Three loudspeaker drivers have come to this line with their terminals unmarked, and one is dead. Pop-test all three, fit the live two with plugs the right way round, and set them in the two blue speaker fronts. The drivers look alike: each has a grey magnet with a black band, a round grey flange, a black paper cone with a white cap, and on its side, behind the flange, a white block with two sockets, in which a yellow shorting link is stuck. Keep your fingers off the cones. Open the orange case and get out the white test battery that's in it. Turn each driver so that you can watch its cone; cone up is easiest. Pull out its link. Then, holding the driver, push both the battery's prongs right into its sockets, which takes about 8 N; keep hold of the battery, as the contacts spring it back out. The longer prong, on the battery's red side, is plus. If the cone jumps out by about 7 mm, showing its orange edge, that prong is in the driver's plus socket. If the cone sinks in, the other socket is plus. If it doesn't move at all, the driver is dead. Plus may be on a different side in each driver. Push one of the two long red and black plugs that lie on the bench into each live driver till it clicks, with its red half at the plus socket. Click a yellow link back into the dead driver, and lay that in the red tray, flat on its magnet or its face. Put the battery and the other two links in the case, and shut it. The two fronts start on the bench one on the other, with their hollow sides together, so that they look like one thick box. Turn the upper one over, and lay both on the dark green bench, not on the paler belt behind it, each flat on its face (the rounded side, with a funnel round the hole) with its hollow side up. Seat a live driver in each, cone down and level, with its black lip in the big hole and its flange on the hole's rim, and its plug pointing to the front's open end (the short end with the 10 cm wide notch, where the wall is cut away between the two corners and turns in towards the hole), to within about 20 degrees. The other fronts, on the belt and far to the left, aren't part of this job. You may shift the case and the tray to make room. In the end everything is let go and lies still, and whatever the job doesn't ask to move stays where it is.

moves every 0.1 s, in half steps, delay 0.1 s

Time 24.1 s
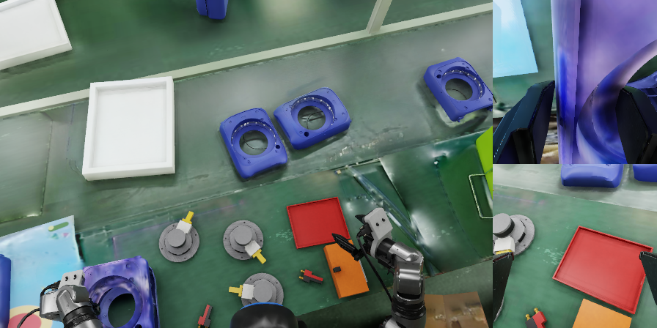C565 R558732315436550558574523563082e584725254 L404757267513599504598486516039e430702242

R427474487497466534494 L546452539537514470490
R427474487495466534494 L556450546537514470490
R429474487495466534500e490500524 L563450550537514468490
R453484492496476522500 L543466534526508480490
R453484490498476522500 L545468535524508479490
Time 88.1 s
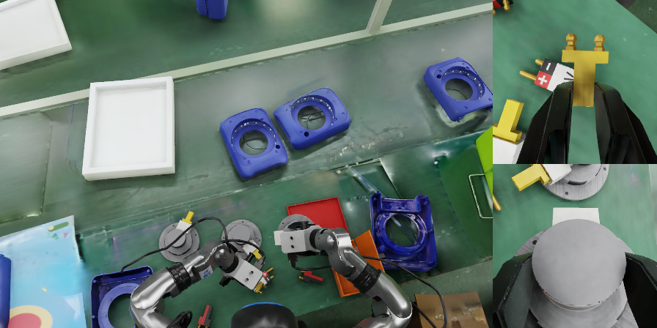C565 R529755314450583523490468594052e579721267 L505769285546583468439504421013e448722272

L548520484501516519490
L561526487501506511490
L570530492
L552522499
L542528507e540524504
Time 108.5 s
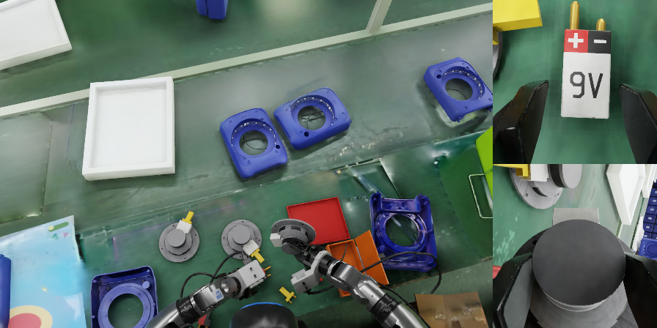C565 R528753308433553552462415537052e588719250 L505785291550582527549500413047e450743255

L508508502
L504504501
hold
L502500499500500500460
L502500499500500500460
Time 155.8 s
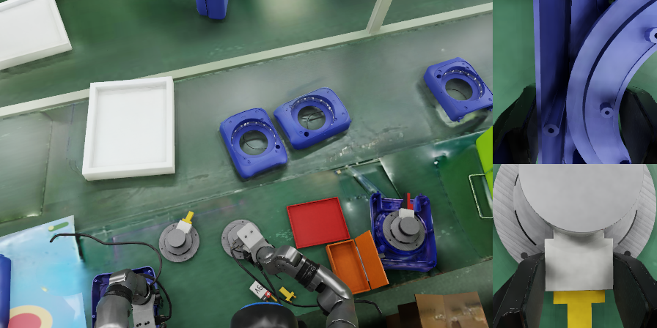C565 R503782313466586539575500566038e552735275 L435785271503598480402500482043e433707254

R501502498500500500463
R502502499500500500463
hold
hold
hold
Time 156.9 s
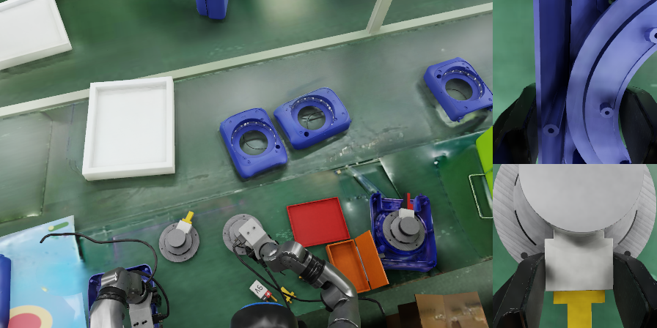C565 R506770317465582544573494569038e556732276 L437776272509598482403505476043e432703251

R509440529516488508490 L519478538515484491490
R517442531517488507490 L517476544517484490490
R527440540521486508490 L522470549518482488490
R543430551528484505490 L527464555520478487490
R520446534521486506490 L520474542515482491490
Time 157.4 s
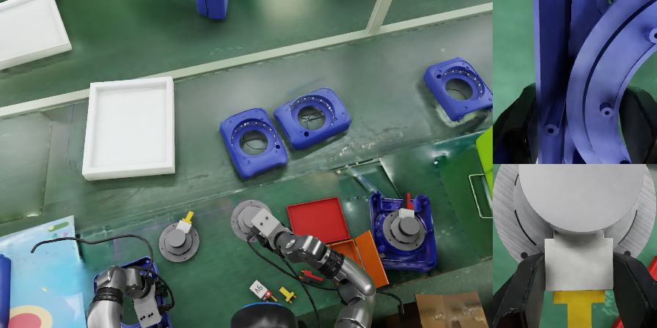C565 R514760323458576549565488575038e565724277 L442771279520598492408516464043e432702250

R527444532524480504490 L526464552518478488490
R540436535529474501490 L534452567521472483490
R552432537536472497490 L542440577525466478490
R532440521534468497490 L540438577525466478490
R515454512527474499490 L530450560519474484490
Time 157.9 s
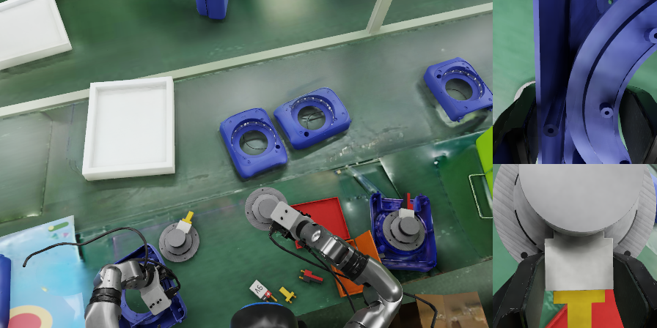C565 R523750328449569552550474583038e575716274 L448763290531595508419531449043e432701249

R517464505526476495490 L530446560519474484490
R519464499525474492490 L529440563519472482490
R516466500523478492490 L526446559517476484490
R516468496523476490490 L524444558517474482490
R519470491524474488490 L524436564518470480490
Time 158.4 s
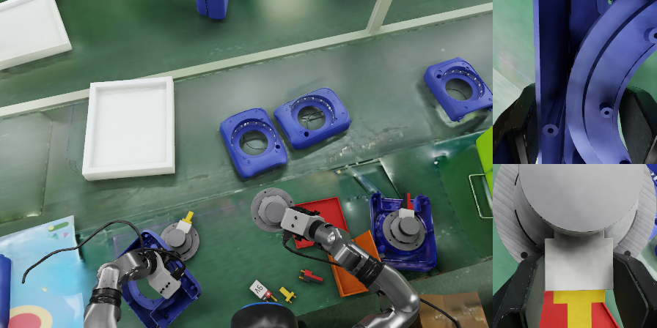C565 R527747326445566551534461586038e581711269 L453755299538590521432543440043e432699248

R518472494520480489490 L523442556517474484490
R518468494520476487490 L522440558517472484490
R526466495521474483490 L523436562518468480490
R525468500518482486490 L517444552515474483490
R507478504512490495490 L515442552515472483490
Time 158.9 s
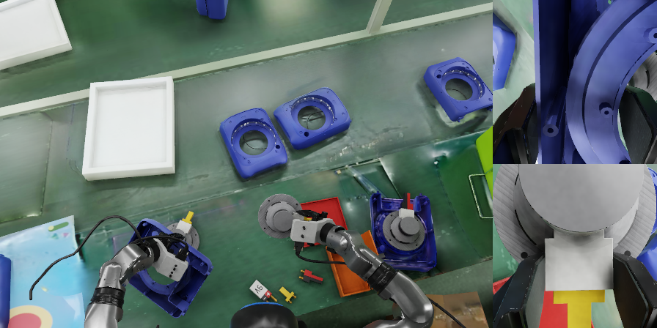C565 R533743323444567548511448585038e584706264 L457745310542582539454556431043e432698248

R502484509506498500490 L516436556515468481490
R504484509506500500490 L518428565516462477490
R505484512506502500490 L516430564515460475490
R505482512508502500490 L512432563515458475490
R503484511506502502490 L509434560515458475490
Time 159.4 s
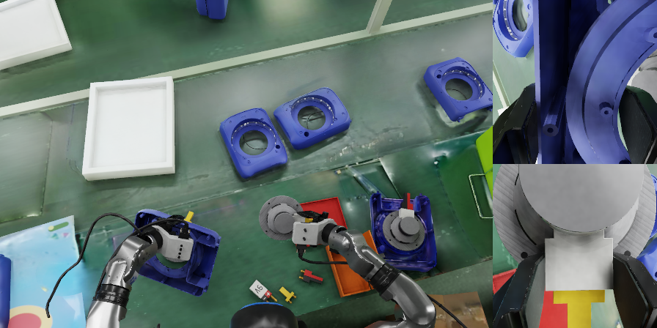C565 R533743322443567547509448585038e585706263 L459737319540575553479564426043e432697249

R502488509 L506440557514458477490
R500492506 L505444553512458476490
R499496502 L503450550510456478490
L502454548510456478490
L498460545508456477490
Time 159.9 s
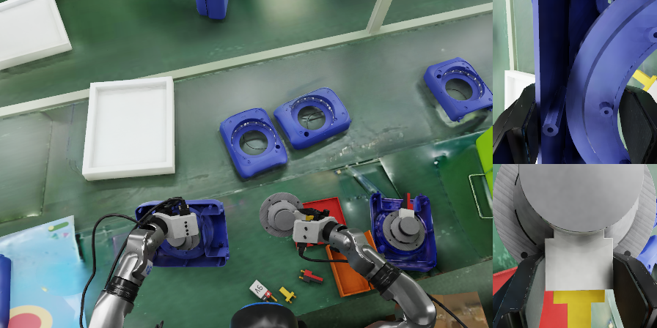C565 R533741324443566549509445583038e585705263 L459730330530566569517567428043e434697254

L497464543506456479490
L498468539506456479490e514506535
L496472538506456479490e516508535
L497476536504456478490
L497476534503456480490
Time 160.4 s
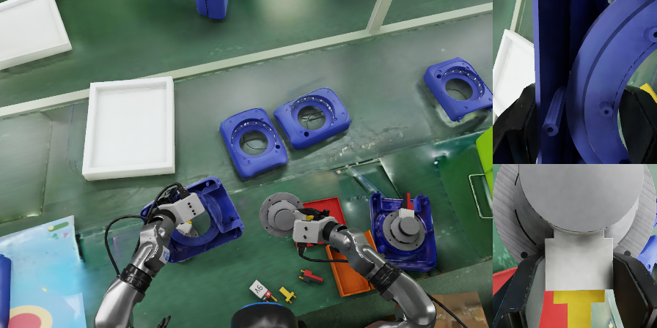C565 R533741324443566549509446583038e585705263 L459730337516565575549561437043e437698261

L499488529499456479490
L499494527497456481490
L502504523495458480490
L503508521493458480490
L508514517491458479490
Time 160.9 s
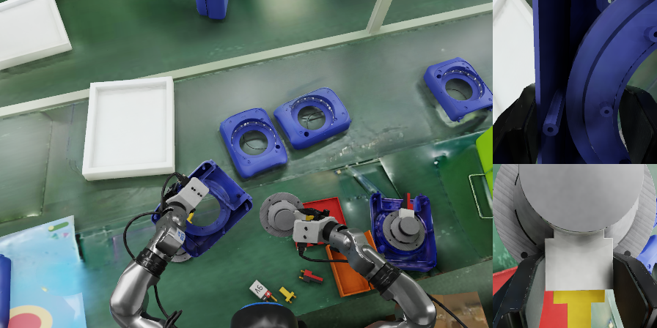C565 R533741324443566549509446583038e585705263 L459735341502569573571550451043e443700269

L512516516491458479490
L518524511489460479490
L521528508487460478490
L530534504483462479490
L535538499481464478490
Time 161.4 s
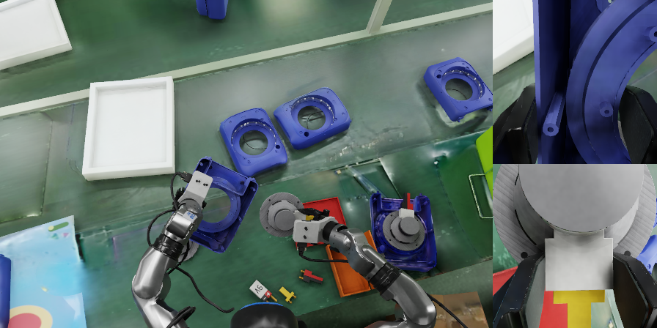C565 R533741324443566549509446583038e585705263 L463748342489579560590533473043e453706278

L539542494479466478490
L542544488478470480490
L533526492485480486490
L536524489487482486490
L544530483485482486490
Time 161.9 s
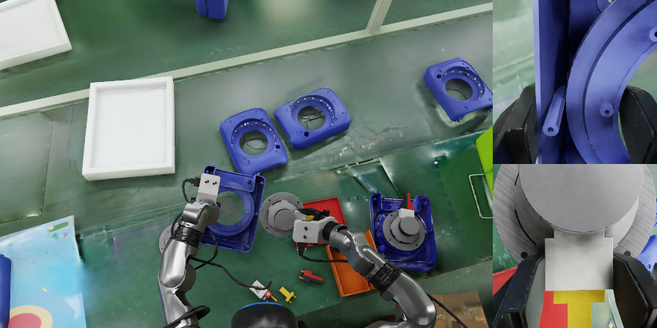C565 R533741324443566549509446583038e585705263 L470759339487589544597520488043e463711282

L552530483484486483490
L551526478484488483490
L550528474483488485490
L560530468482490483490
L544514483489494487490
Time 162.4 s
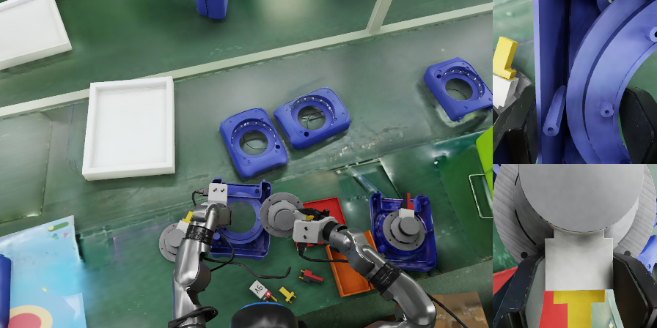C565 R533741324443566549509446583038e585705263 L479770331492596527600509497043e470715283

L533516486492496490490
L531522485494498492490
L538526483494500490490
L531514492498502491490e509518496
L522510504503504495490
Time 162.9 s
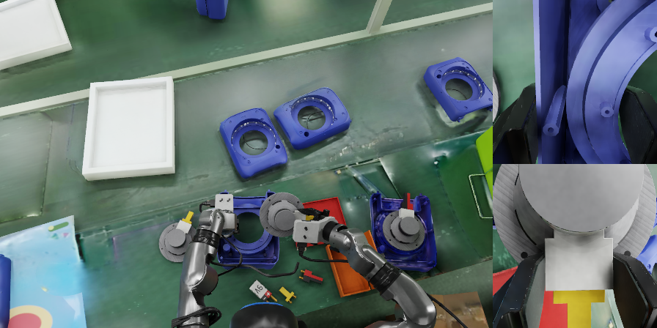C565 R533741324443566549509446583038e585705263 L484780324497599516600503503043e474719283

L518506511505506497490
L511506513506504500490
L509504513506504500490
L508498517506506500490
L510500511504506501490
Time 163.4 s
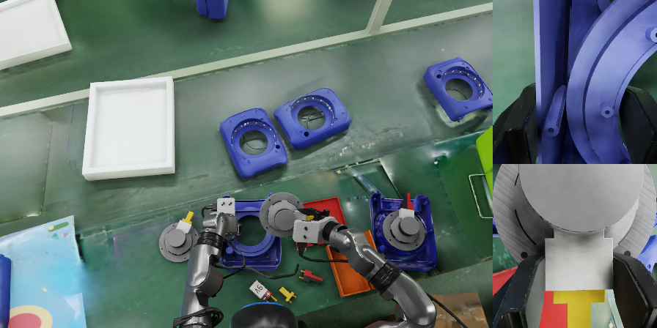C565 R533741324443566549509446583038e585705263 L486784324499599517600500503043e477720282

L506502510503504503490
L506504508504504501490
L508504510503506503490
L506504510503506503490
L506504510503506503490
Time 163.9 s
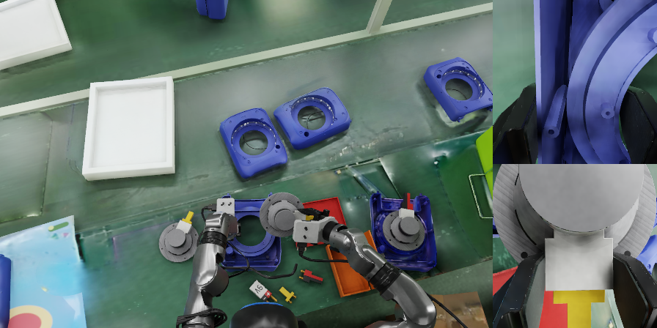C565 R533741324443566549509446583038e585705263 L486785324500599517600500503043e479719283

L506502508503504503490
L506502508
L506502508
L506502508
L506502508
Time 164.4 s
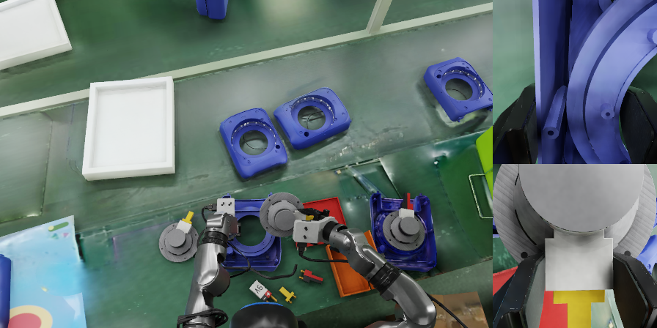C565 R533741324443566549509446583038e585706263 L486785324500599517600500502043e480719283

L506502508
L506502508
L506502508
L506502508
L508502508
L508502508
Re501530498 L507502506
Re499544496 L507502506
R503492505 L507502506
R504484509507500498490 L507502506504504501490
L507502506
R499508496 L507502506503504503490
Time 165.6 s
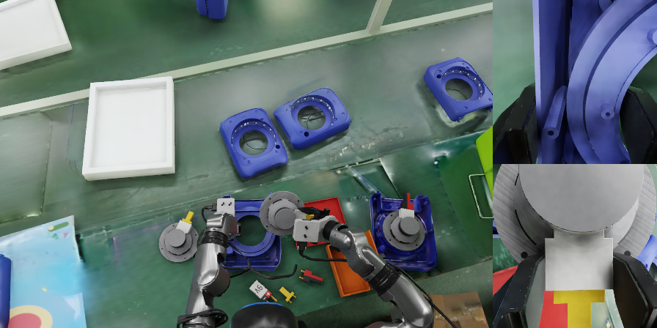C565 R533740324443565550509445583038e585710263 L486785324500599517600500502043e480719283

R501508496 L509502506503504503490
L507502506503504503490
L507502506
L507502506504504501490
L507502506504504501490
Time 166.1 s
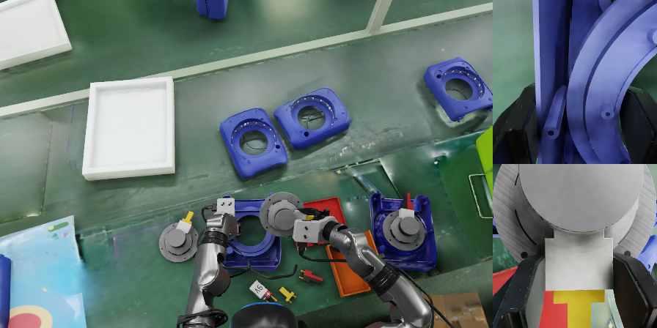C565 R533741324443566549509446583038e585711263 L486785324500599517600500502043e480719283

L507502506503504503490
L507502506503504503490
L507502506503504503490
L507502506504504501490
L507502506504504501524
L509502506504504501524
L508500502501504502520
L508488508504506501500
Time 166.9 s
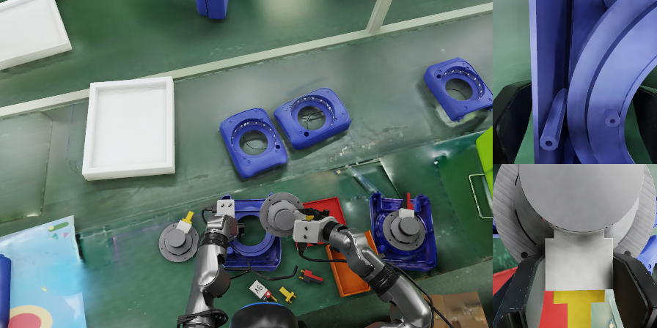C565 R533741324443566549509446583038e585711263 L486787324499598518600500503064e480720282

L508488508504504501500
L504490507
L501494504
L500460500496500501500
L501460496500500500500
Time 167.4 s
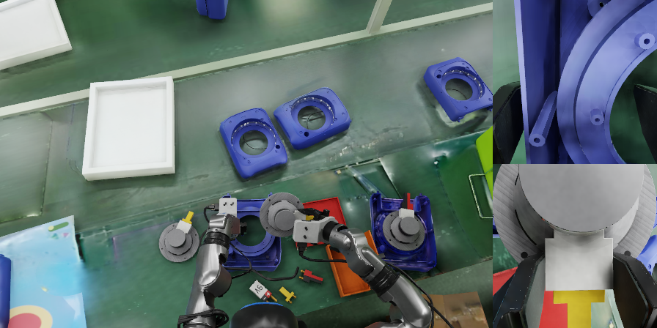C565 R533741324443566549509446583038e585711263 L487785325499598519600501501066e482718282

L501436488e595438486
L492424481e599436477
L472400482500494506500
L464440488498492506500
L478478488497496505500
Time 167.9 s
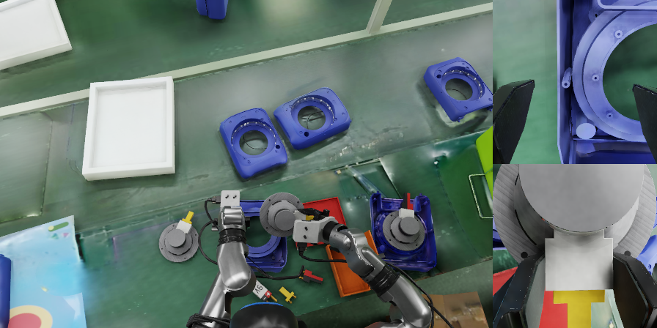C565 R533741324443566549509446583038e585711263 L489766324501598520600499500066e496706280

L485500494
L490498499
L492498500
L492500500
L494500500
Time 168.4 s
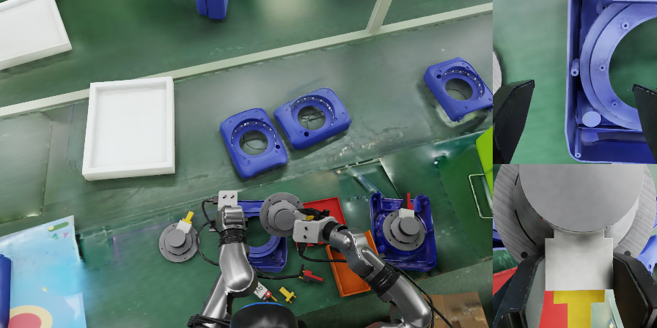C565 R533741324443566549509446583038e585711263 L487766323500598519600500501066e497705280

hold
hold
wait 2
L500502500e498500501
L501500504501502498500e495500503
L503500511503506495500e491502504
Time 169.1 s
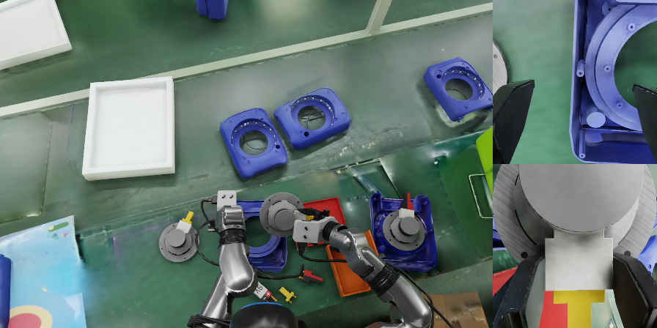C565 R533741324443566549509446583038e585711263 L487766323499598519600501500066e496705280

L505498520506510493500e486502507
L503496528508512494500e479502509
L503494534510514492500e472502511
L511494536511518490500e470504511
L515492539513522489500e466504512
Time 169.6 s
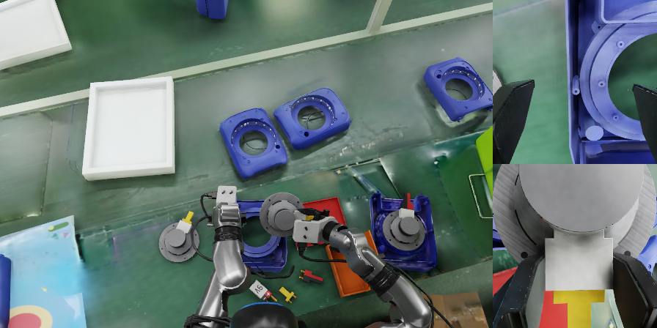C565 R533741324443566549509446583038e585711263 L488766328505597523600496493066e492706281

L516490541516526488500e462506511
L515484543518528486500e460506510
L516480541518530486500e454506511
L518476540521532485500e450506508
L521472537523534485500e447508507
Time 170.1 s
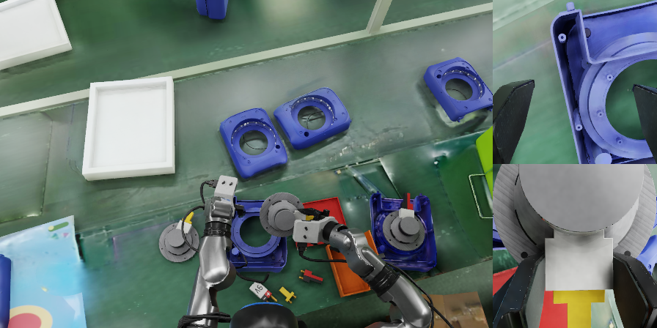C565 R533741324443566549509446583038e585711263 L489763337520592532595489472066e482708284

L520466534523536485500e441508503
L520464526523538485500e432510501
L518462519524540486500e422510498
L521450516529540485500e423508494
L527444507530544487500e433504488
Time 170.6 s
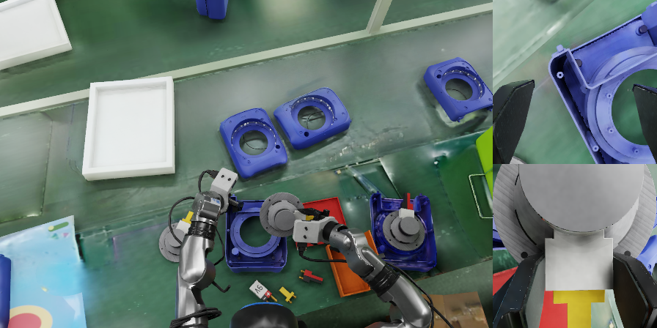C565 R533741324443566549509446583038e585711263 L488757343536585539584489447066e470710284

L533448492526548488500e441504487
L527446484527548491500e444504483
L520446478527546493500e445504479
L518446470526546495500e446502477
L520444464528548497500e449500474
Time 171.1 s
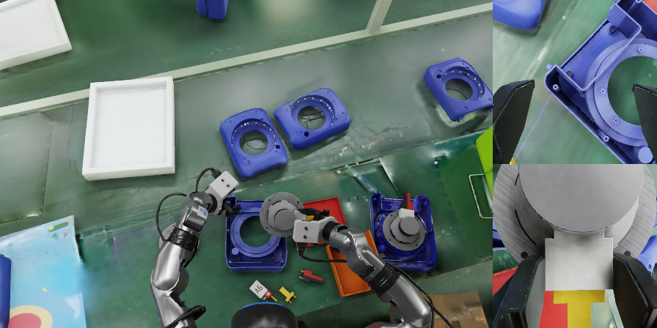C565 R533741324443566549509446583038e585711263 L490752339550578537564496423066e458711280

L518446455527548499500e451498473
L515450450525546500500e454498471
L514454446522544502500e458496470
L513458443522544504500e461496469
L509462440521542506500e465494468
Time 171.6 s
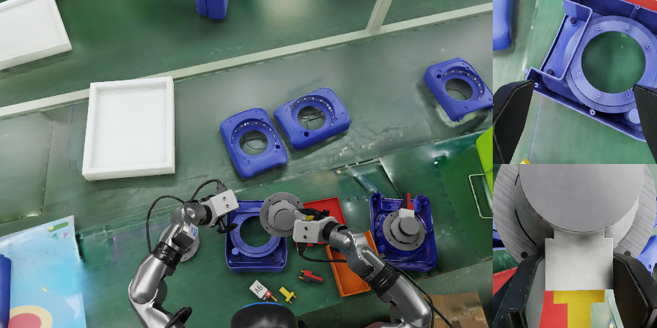C565 R533741324443566549509446583038e585711263 L491747327558577527534508406066e447711274

L507464442519540507500e467494469
L507468444519536507500e471494470
L506472448517534507500e474494473
L503476451515530506500e478494474
L503476457515526506500e481494476
